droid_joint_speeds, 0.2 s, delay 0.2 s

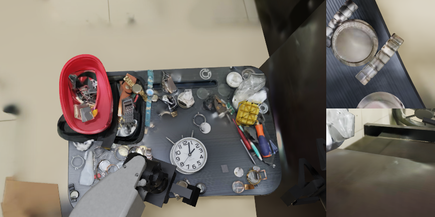R joints 30 10 -9 126 94 13 25, 440 -250 222, 93 -1 -37, 37 1 93, 89. L joints 17 36 -50 -97 -31 12 76, 407 76 50, -16 -30 -94, -88 47 0, 32. Camera 405 158 806, 28 -13 -95, -12 -99 10

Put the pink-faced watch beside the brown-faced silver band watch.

[0.00, 0.00, 0.00, 0.00, 0.00, 0.00, 0.00, 0.01, -0.01, -0.02, -0.01, 0.10, -0.01, -0.07, -0.05, 1.00]
